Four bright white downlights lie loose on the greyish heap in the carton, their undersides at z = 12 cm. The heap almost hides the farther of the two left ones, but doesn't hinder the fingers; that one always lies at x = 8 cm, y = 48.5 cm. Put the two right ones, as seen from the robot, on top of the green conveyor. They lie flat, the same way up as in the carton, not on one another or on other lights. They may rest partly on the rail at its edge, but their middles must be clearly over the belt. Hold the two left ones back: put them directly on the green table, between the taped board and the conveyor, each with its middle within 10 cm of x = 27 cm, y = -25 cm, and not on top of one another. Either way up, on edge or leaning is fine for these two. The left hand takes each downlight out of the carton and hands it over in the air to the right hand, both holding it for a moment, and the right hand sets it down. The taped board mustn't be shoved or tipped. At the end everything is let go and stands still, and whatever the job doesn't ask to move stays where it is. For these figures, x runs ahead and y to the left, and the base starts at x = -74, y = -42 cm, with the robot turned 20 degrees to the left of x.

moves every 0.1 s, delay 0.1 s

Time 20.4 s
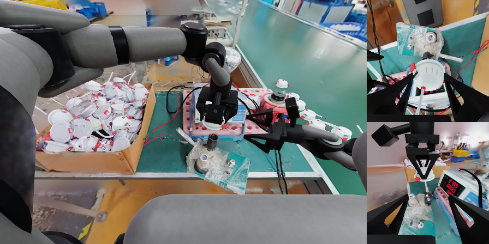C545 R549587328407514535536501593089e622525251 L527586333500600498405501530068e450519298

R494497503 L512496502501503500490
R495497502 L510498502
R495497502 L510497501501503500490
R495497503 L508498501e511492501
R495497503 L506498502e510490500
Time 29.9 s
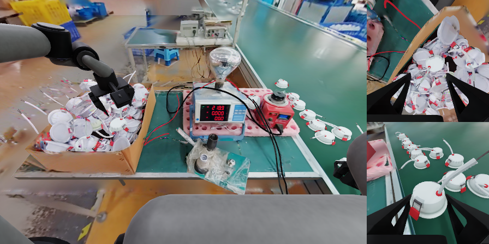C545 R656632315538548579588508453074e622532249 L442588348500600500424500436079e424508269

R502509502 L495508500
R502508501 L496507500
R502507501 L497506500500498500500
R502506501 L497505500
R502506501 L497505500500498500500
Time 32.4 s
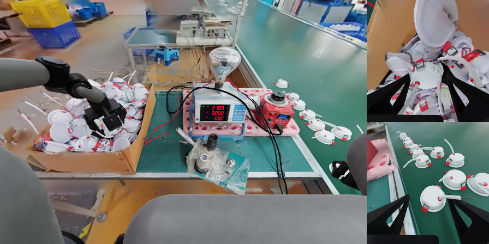C545 R653627314536549579589509454085e621527248 L433606343501600500423501436070e421513268

R482474501503489500500 L501500501500500500476
R480475503503489500500 L501500501500500500476
R479475505504489500500 L501500501500500500476
R479476504504489500500
R479476503504489500500 L502488501
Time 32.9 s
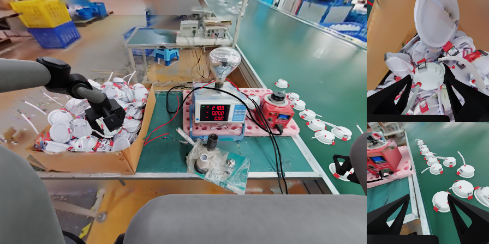C545 R644617315520545587595511472085e619518247 L433606343501600500423501436070e421513268

R479476503504488500500 L502476500500501500490
R479477504503488500500 L503464501500505500490
R478477504503489500500 L504458502501509500490
R476478504504489500500 L507458502501510500490
R475480503504488500500 L507460500501510500490
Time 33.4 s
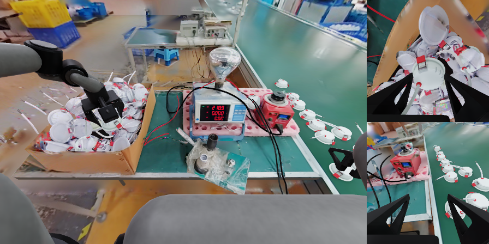C545 R632605318499539592599513496085e617510245 L435592343501600499418500443070e422509266

R474482503503488500500 L514465499501511500490
R474482503503489500500 L521469500501511501490
R473484503504489501505 L530480499501511501490
R473485504504488501505 L538488498501512500490
R471487504504488501500 L540495497500512499490
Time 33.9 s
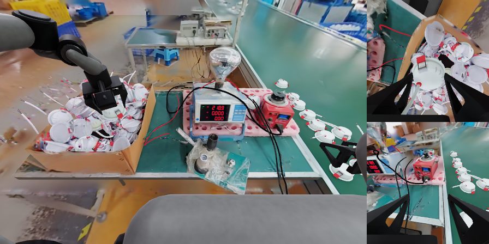C545 R619598320479534591598513518088e615506244 L446581342500600500409500458070e424505266

R471487504504488500500 L538498496500511500490
R470489504504488501500 L537500496500510500490
R470489506504488501500 L537499497500510500490
R469490506504488500500 L537499498500509501490
R468492506504488500500 L537499497500510501490
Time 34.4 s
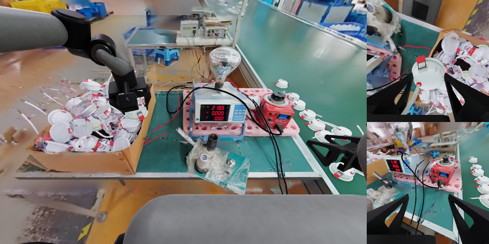C545 R606594321461530587592512537088e615506244 L463582340501600499404501473070e426505269

R469493505504489501500 L538500496500510501490e505504512
R468494505504489502500 L537499497501510500490e505505513
R467494505504488502500 L538500497501510500490
R467494506504488501500 L536503496500510500490
R467495505503488501500 L538502496500510500490
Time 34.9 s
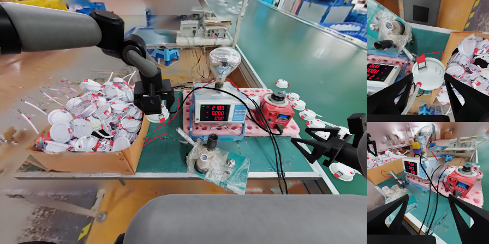C545 R589591324442524578582509557088e616508245 L483582338501600499400501490070e431506277

R467495505503488501500 L537501497500510501490
R467495504503488501500 L538500497500510501490
R467495504503488502500 L538500497500510500490
R467495504503488502500 L538500497501510500490
R467494504504488501500 L538501496501510500490
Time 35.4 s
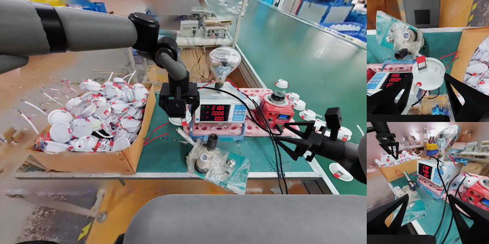C545 R574590326427521565568507573088e618512246 L501583336501600499400501507070e438508286

R467494504504488501500 L537501497500510500490
R467494504503488502500 L537501497500510500490
R467494504503488502500 L537501497500510500490
R468494503503489501500 L536501496500510500490
R479495502502493501500 L522500497500506501490
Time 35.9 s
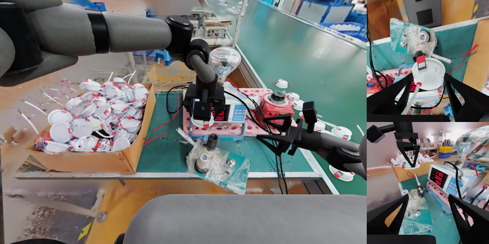C545 R559588328415517550552503586088e620518248 L520584335501600499402501522070e447511294

R482495501502494501500 L518499498501506501490
R482497502502493501500 L519499499501506500490
R480496502503493501500 L520499498500506500490
R485497501502495501500 L516500497500505500490
R489497501501496500500 L512500499500504500490
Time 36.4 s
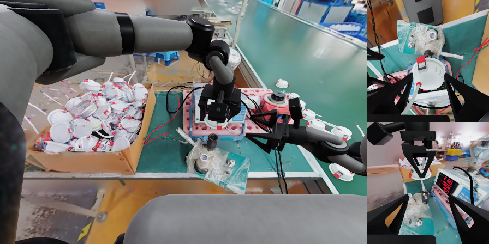C545 R551587329410515542543502590088e621523250 L529585334501600499404501529070e454513298

R491497501501496500500 L510499499500504500490
R491497501501497501500 L509499499500504501490
R492498500501498501500 L507499499501503501490
R493498500501498500500 L506498499
R495498500501498500500 L506498499500502500490
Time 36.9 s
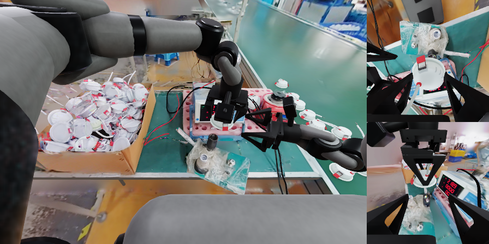C545 R548587329409514538539501592088e622525251 L532585334500600499406500533070e458515300

R494497500501498500500 L506498500
R494498500501497500500 L506499500500502500490
R494498500 L504499499
R496498500 L503498499
R498498500 L501498500
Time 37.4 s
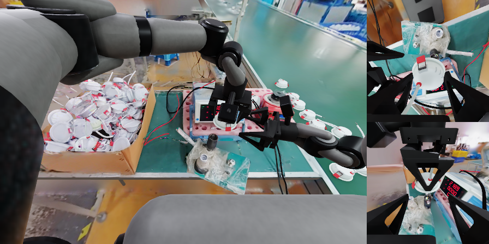C545 R546586329408514536536500593088e622526252 L535585334500600499406500534070e459515300

R499498500
R499498500
hold
hold
hold
hold
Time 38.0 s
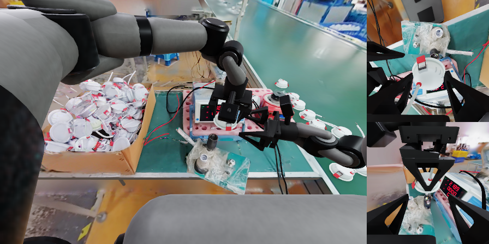C545 R546586330408514536536500593088e622527252 L535585334500600499406500535070e459515301

R492500502
R484500505
R480498507
R482497507
R486498506
R490498505
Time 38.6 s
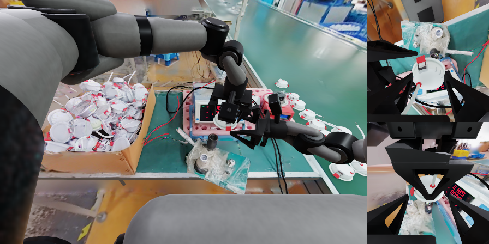C545 R539586332407514535535500594088e622531253 L535585334500600499406500535070e459515301

R492499504
R493499504
R493498503
R495498503
R495499504
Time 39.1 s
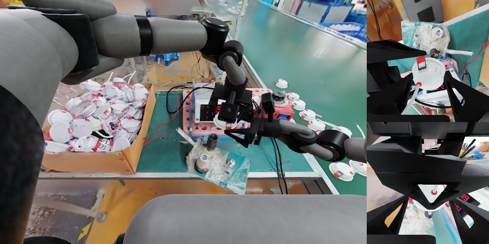C545 R535586332407514535535500594088e622533254 L535585334500600499406500535070e459515301

R495499504
R495499503
R497499502501501500466
R499498502501501500466
R499499501500500500479e498497502
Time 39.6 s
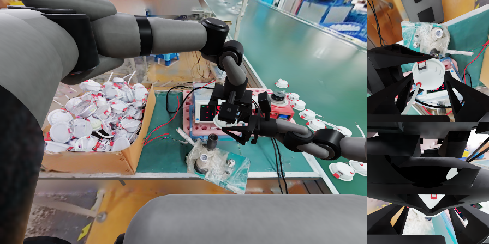C545 R534586333407514535536500593075e622534255 L535585334500600499406500535070e459515301

R499499501500500501480
R498497501501500501480
R499499500500500501480
hold
hold
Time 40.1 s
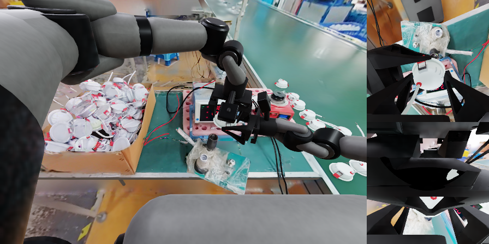C545 R534586334408514535536500593075e622534255 L535585334500600499406500535070e459515301

hold
hold
hold
hold
L500500500500501500514
L500500500500501500513
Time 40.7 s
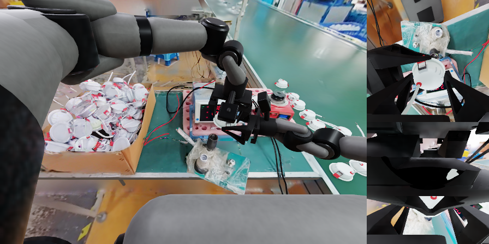C545 R534586334407514535536500593075e622534255 L535585334500600499406500535071e459515301

L500500500500500500511
R501502500
R501503500
R500502499
R500502499
R501502500 L500494500
L500487500
L499479501
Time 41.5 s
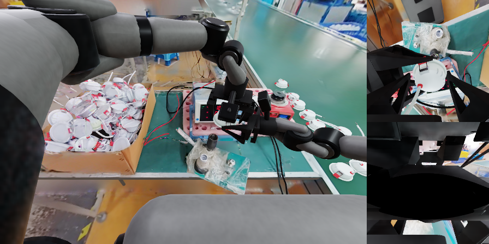C545 R533585334407513535535499594075e622534255 L535583333500600498407501536081e459514300

L498474503
R511502496 L488479505
R523504493500501500490 L481484506e491483489
R534507494498507499490 L472492504501496500500e484484486
R538509497496513499490 L470497500501494500500
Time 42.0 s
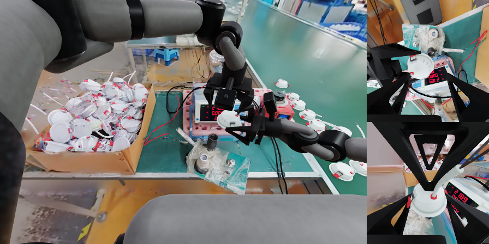C545 R540586331408513536537500593075e621530253 L529575335500600499406500535081e456508296

R538507499497515499490 L469500498500493500500
R539506500497515499490 L470500498500493500500
R539506501497515499490 L469500499501493500500
R539506501497515499490 L469500498501493499500
R540507500497515499490 L469500499501493500500
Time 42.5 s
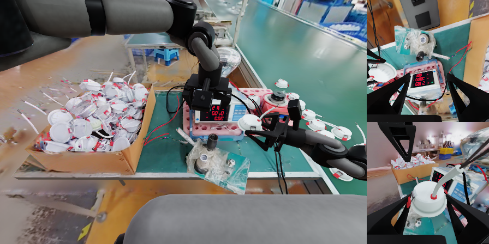C545 R557589331419516556558505582075e621521249 L514575333500600499403501525081e446505289

R540507500496515499490 L468501499500493500500
R540507500496515499490 L470501499500493500500
R540506500497514499490 L469501498501494500500
R541506499497515499490 L469501497501494500500
R541506499497515499490 L469500497500494500500
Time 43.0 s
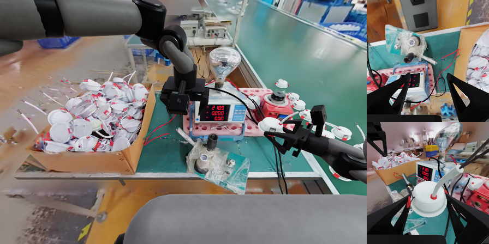C545 R576592330434520572575510565075e619515246 L499576332500600499401501515081e437503281

R540506499497515499490 L469501498500493500500
R540507499497515498490 L470501497501494500500
R540507497497515498490 L470501496501494500500
R540507496497515499490 L469500496500494500500
R540508494497515499490 L469500497500494500500
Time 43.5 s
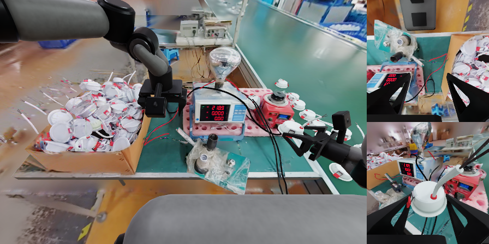C545 R594595329453525585588513545075e618512245 L484577331500600499400500503081e430502272

R539509493497515499490 L469501497500494500500
R539510491496516499490 L469501497500494500500
R538510490496516498490 L469501496500494500500
R537510488497516498490 L470502496500494500500
R537511487497516499490 L469502497500494500500
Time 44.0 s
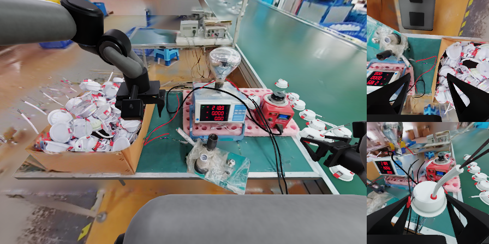C545 R609600326473531591596514523075e617512244 L471577329500600499400500494081e426501265

R536513484496516499490 L469502497500494500500
R535513483496515498490 L468502496500494500500
R533513481497515498490 L468503495500494500500
R533514480497515499490 L469504496500494499500
R530515479496515499490 L469504495499494499500
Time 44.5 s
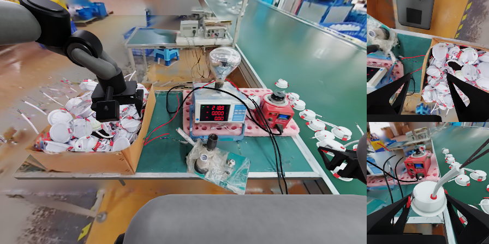C545 R627607317499537593599514495075e618513244 L454577328500600501401500484081e423501257

R529516478496515499490 L469504495499493500500
R526516477497515499490 L469503496500493500500
R527517476497515499490 L470503496500494500500
R526517476497514499490 L469503496500494500500
R526517476496514499490 L470502496500494499500
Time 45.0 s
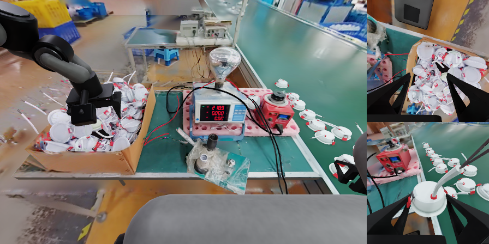C545 R640615306522542588595512471075e619517245 L439579326500600500404500473081e421502253

R526517475496514499490 L470504496500494499500
R526517475497515499490 L470507496500493500500
R525519475496515499490 L472511496499493500500
R522520477496514499490 L474513497500494500500
R514512486498509499490 L484510498500496500500
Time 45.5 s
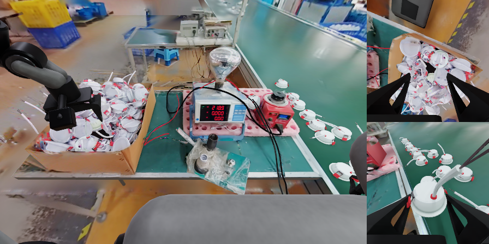C545 R651624295542548577585509448075e620522246 L425582325500600500407500463081e420503251

R511513492499506499490 L488511498500496499500
R511516494499505499490 L489512499500496499500
R511518493499504499490 L487513498500496500500
R507512496500503499490 L490509499500497500500
R505510499 L493508500500497500500
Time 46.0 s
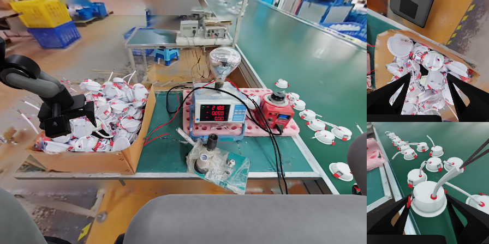C545 R655632291547549573581508443075e621529246 L420587324501600499409500459081e419505251

R504508502 L494507500
R504508501 L495507500
R504506500 L495506500501498500500
R504505500 L496504501
R504504501 L496504500
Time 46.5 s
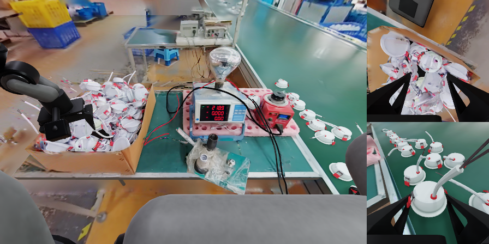C545 R655635292547549573581508443075e621533247 L418590324500600500410500457081e418505252

R504504500 L497505500500498500500
R503504500 L496505500
R503503500 L496503500
R503501501 L498502500
R503499501 L499502500
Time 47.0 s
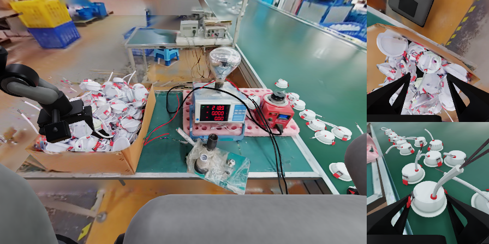C545 R656637292547549573581508442075e622535247 L417591324500600499410500456081e418506252

R503499501 L499502500
R503499500 L499501501
R503499500
R502499500
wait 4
R501500500500500500514 L497512500
R501500500500500500512 L494523501
R500500500500500500509 L496530499
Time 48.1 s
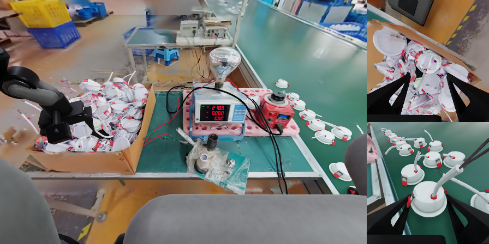C545 R656637292548549573581508442080e622535247 L416594324500600500411500455081e418507252

L500530500
R498492497 L504523501
R496484495 L504517500
R494476494 L502509500499500500464
R494472496 L502504499499500500464
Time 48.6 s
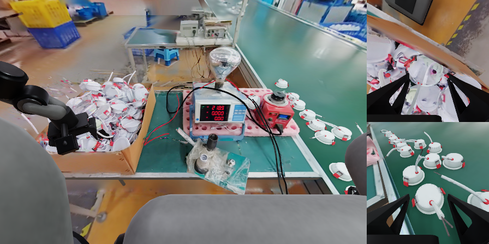C545 R655633290548549573581508441085e621530247 L415605324500600500411500455067e417510256

R489472502501495500500 L501502499500500500478
R486474505502491500500 L501501499500500500479
R482477508503488500500 L501502499499500500479
R480479510503488501500 L502502499
R479480511503488501500 L502490498
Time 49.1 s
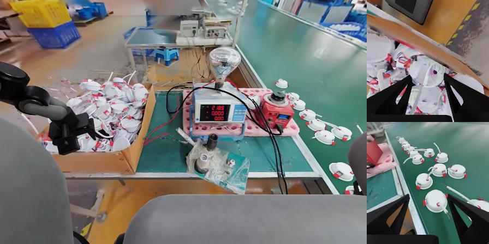C545 R650621293539546579587509452085e619520245 L415605325500600501411501454067e417510256

R480480511503488501500 L502478499
R479480510502488501500 L503466501500504500490
R479480510502488501500 L504459504502506500490
R479480510503488500500 L504458505502506500490
R478483509502488501500 L506459504502506500490
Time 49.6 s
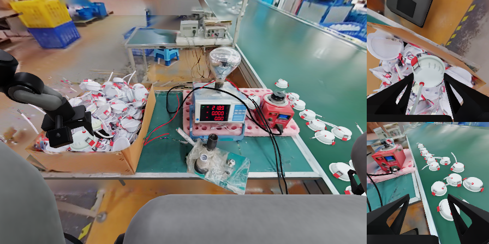C545 R639610299520541589596511473085e617512244 L417592324501600498408500460067e418507254

R476484509502488501500 L514464505502507500490
R477483509502488501500 L521468505501508500490
R476484509502488501500 L529479505501509500490
R475485509502487501500 L537488506501509500490
R474487510502487501500 L538495504500508500490
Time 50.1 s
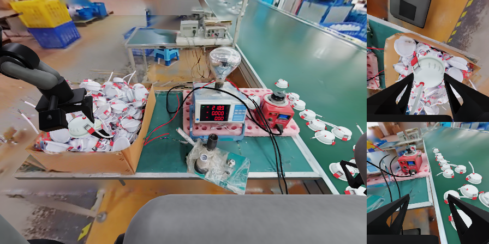C545 R628601304501537593599513494085e614507242 L427581325501600499404500471067e420503252

R474488510502487501500 L536497505501507500490
R473488511503487501505 L536497506502507500490
R473488510503487501505 L537497505501507500490
R471490510503487501500 L537497505501506501490
R471491510502487501500 L537497505501507501490
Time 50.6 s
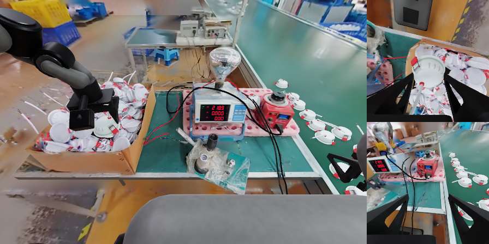C545 R617596308483532593598513513088e613504242 L443582326501600499402500481067e421502255

R470493509502487501500 L537497505501507500490
R470493508503487501500 L536498505501507500490
R470495508502487501500 L537498504500507500490
R469495509502488501500 L537498504500507500490
R468496509503488501500 L538498504501507500490
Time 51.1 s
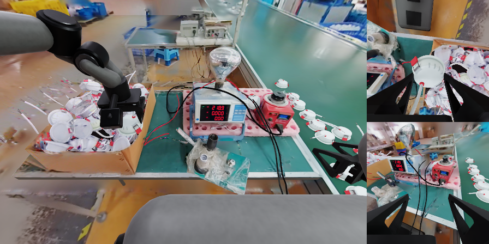C545 R605592313464528589593511534088e613504242 L461582328501600499400500492067e424502261

R468498508502488501500 L537498504501507500490
R469498508502488501500 L538498504501507500490e506505519
R469497509503487501500 L539498504501507500490e507506520
R470497508502488501500 L539499503500507500490
R468497507502488501500 L537501502499507500490
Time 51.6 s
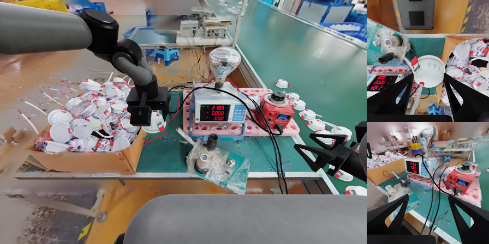C545 R589591318445524580584509554088e615506243 L480582330500600500400500504067e428504271

R467497507502487501500 L538500503500507500490
R468498508502487501500 L538499504501507500490
R468497507503487501500 L538499504500507499490
R467497507503487501500 L538499504500506499490
R468497506502487501500 L537499504500506500490
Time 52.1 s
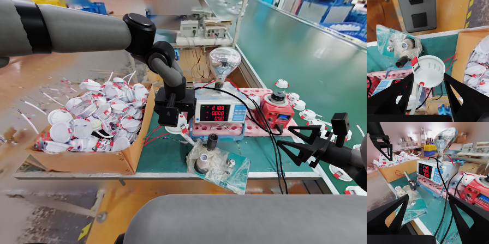C545 R575589322430520569571506570088e617511245 L499583331500600499401500515067e436506282

R468496506502487501500 L538499503500507500490
R467496506502487501500 L539499504501507499490
R468497506502487501500 L537499503500506499490
R468497506502487501500 L536499503500506500490
R470497505502488501500 L536499503500506500490
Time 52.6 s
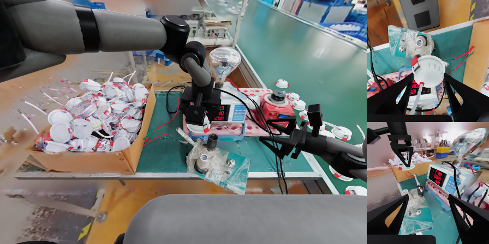C545 R561588326417517554555504583088e619516247 L516584332500600499403500525067e445509291

R480498502502492501500 L525498501500504499490
R483498501501493501500 L521498501500504499490
R482499502501492500500 L519498503501503500490
R482498503501492500500 L522498502501504500490
R486499501501494500500 L518498500500504500490
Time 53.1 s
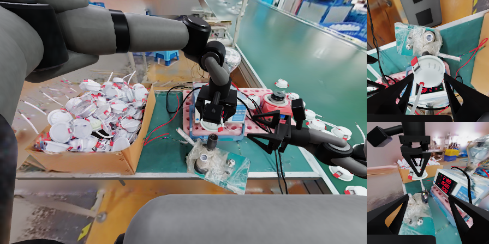C545 R553586328412514545545502589088e621521249 L526585333500600499405500530067e452512296

R489500500501495500500 L514498501
R490501500500495499500 L511498502500502500490
R492501500500496499500 L510497501
R494500500500497500500 L510497500500503499490
R494501500500497500500 L508498500
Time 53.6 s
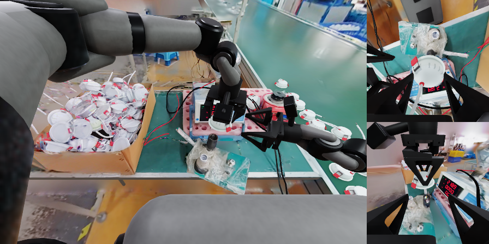C545 R548585329409513539539501592088e621524251 L532585333500600499406500534067e458513299

R495501500500497499500 L506498501
R495501500500497499500 L506497500
R495501499500497499500 L507497501501502500490
R496501499 L506497501
R497501499 L504497501
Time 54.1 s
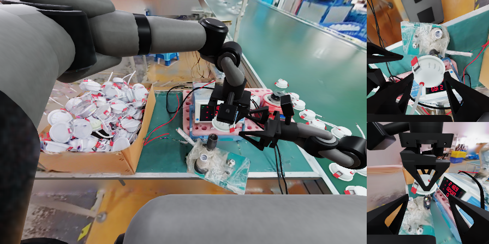C545 R546585330408513537537500593088e621526251 L534585333500600499406500535067e459514300

R498501499 L501497501
R498501498 L501497501
R499501498 L501497501
R499501498 L501497501
L501498501
hold
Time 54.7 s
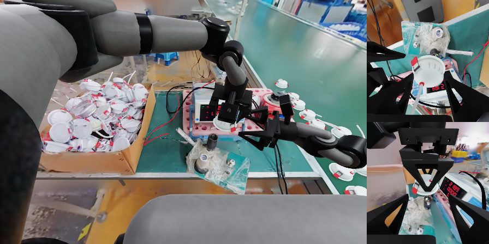C545 R546585330408513536536500593088e622526252 L535585333500600499407500536067e460514300

hold
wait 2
R492501502
R485501504
R482499506
R482497505
